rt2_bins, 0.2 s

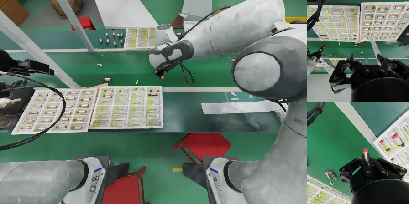R 604 -43 69, -1 0 -100, -71 71 0, 14. L 348 424 393, 46 1 -89, -1 100 1, 88. Camera 63 -2 708, 45 2 -89, 0 -100 -2

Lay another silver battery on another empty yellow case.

0 113 145 130 128 128 150 255 128 128 128 128 128 128 0
